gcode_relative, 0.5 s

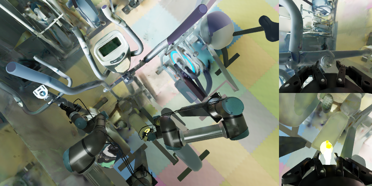R 125 136 363, 0 0 -100, 51 -86 0, 57. L 831 491 879, 80 20 -57, -56 -8 -82, 69. Camera 342 92 2190, 11 -10 -99, -68 -74 0

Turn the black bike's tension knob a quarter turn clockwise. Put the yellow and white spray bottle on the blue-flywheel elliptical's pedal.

T1 G91 G1 X-0.7 Y-0.1 Z-1.1 A0.0 B0.0 C0.0 S56.4
T2 G91 G1 X1.0 Y0.4 Z-0.8 A-0.5 B0.1 C0.3 S68.4
